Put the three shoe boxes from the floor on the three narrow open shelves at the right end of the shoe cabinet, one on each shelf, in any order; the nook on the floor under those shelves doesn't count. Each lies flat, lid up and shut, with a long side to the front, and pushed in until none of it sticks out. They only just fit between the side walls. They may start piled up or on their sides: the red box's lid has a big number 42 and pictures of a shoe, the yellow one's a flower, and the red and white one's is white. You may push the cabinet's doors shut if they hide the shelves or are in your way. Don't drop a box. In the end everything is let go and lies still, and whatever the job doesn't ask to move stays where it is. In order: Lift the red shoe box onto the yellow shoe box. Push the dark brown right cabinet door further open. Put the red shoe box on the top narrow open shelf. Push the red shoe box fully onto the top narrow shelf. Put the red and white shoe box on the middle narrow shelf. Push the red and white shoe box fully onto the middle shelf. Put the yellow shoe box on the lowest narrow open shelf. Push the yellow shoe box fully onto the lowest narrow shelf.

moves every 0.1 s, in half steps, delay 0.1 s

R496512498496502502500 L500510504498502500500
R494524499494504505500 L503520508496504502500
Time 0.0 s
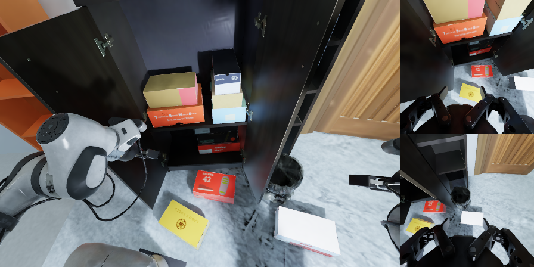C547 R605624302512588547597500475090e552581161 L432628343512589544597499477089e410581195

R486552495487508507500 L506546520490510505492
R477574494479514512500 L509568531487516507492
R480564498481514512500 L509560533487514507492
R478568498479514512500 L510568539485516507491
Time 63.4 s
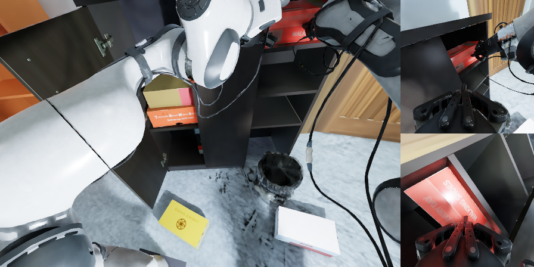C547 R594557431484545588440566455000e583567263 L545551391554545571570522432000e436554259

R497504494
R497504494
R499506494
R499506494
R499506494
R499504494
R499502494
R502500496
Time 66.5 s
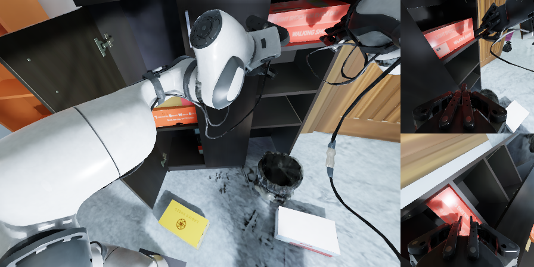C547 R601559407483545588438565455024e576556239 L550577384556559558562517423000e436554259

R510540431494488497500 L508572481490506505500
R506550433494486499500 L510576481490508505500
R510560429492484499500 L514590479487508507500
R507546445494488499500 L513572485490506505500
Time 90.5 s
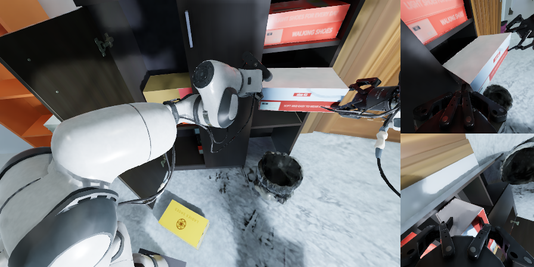C547 R621610386469552579450562440073e578555235 L549601396560556557550530419000e439556270

R425472581501470508500 L588474498510496495500
R425472581501470508500 L588474500512496495500
R425474577501470510500 L591472504512496495500
R424474573501472512500 L589472504514498495500
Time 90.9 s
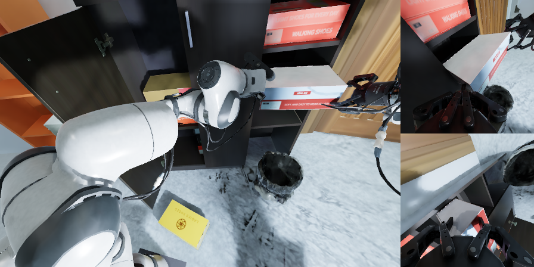C547 R623610391465552578454563437074e583557239 L550602397556557560554529421000e440557271

R421474563501474512500 L587470502514500495500
R421474559501476510500 L589468502514502495500
R423474557499476510500 L589468502514502495500
R425474555499476510500 L589468502513502493500
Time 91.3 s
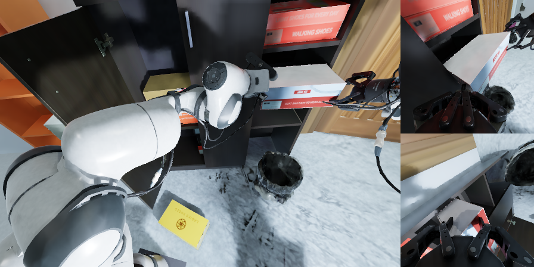C547 R624610395462552577456563436073e588559243 L551602398554557562557529423000e441557271

R425474555499476510500 L591466502514502495500
R424474551499476510500 L591466502514502495500
R422474545499478508500 L588466500514504495500
R421474539499480508500 L586466498514506495500
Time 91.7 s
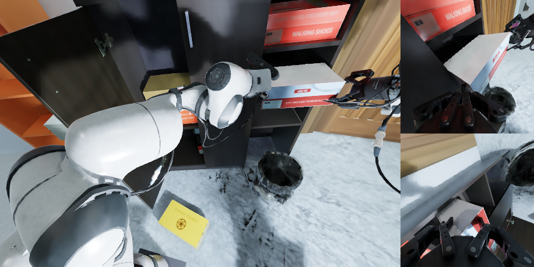C547 R624610398460552575457562434073e591560245 L551602398553557563560528425000e442557272

R421474535499482508500 L586466496514508495500
R421474533499482508500 L586466496514508495500
R421474531499482508500 L586466496514508495500
R421474531499482508500 L586466496514508495500
R421474531499482508500 L586466496514508495500
R421474531499482508500 L586466496514508495500
R427474537499482508500 L592468500514508495500
R433476540499482508500 L600468501514506495500
R434476548499482510500 L603468509514506495500
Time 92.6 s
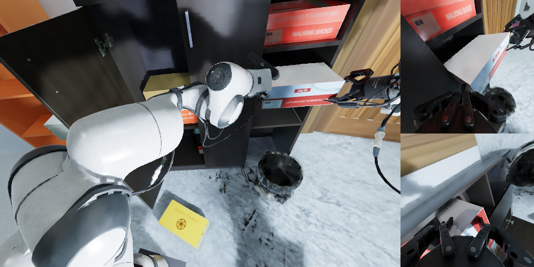C547 R625610399459552575458562434073e592561246 L552602399552557564560528425000e443557272

R437478554499482510500 L606470514514506495500
R433478558499482510500 L604472519514508497500
R429478563499482508500 L600474523512508495500
R427478563501484508500 L599476523512508495500
